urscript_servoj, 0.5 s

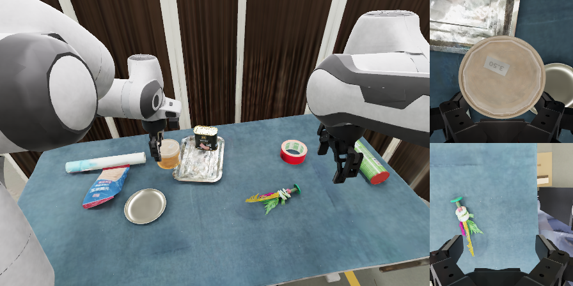R joints 0 -40 -1 -153 -1 113 44, 330 -256 298, -2 -1 -100, -100 -2 2, 85. L joints 3 15 -9 -120 6 133 36, 570 197 149, -3 4 -100, -100 1 3, 74. Camera -53 23 740, 74 -2 -67, -5 -100 -3
servoj([-0.0013, -0.6901, -0.0112, -2.6722, -0.0176, 1.9635, 0.7657]) # right
rq_move(0) # right
servoj([0.0491, 0.2662, -0.1593, -2.0923, 0.1000, 2.3234, 0.6221]) # left
rq_move(32) # left

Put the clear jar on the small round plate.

servoj([0.1250, 0.0668, -0.1481, -2.3786, 0.0188, 2.4406, 0.7625]) # left
rq_move(153) # left
